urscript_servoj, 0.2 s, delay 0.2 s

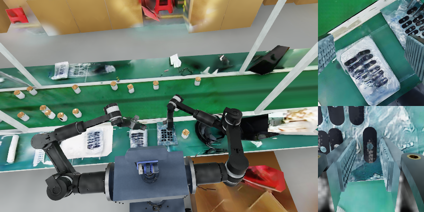R joints -16 76 -62 78 79 -39, 443 -149 25, 0 0 -100, 100 -2 0, 26. L joints -21 58 -107 88 -76 137, 384 67 277, 37 -24 -90, -56 -83 -1, 71. Camera -137 -40 1398, 50 -3 -87, -8 -100 -1
servoj([-0.2830, 1.3252, -1.0883, 1.3591, 1.3857, -0.6882]) # right
rq_move(176) # right
servoj([-0.3641, 1.0168, -1.8611, 1.5302, -1.3297, 2.3868]) # left
rq_move(41) # left

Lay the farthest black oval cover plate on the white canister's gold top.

servoj([-0.2884, 1.3190, -1.0934, 1.3519, 1.3745, -0.6851]) # right
rq_move(170) # right
servoj([-0.3614, 1.0285, -1.8536, 1.5325, -1.3224, 2.3838]) # left
rq_move(38) # left
